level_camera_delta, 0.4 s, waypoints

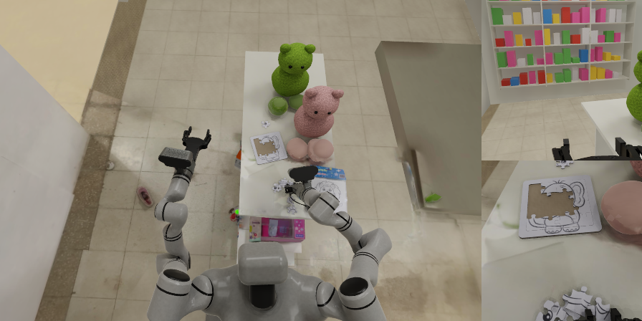R 208 1104 372, -13 87 48, 98 4 20, 25. L -152 909 512, 17 26 95, 98 2 -18, 62. Camera 1119, 0 92 40, 100 0 0

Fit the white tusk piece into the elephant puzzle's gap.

R486470533499498497499
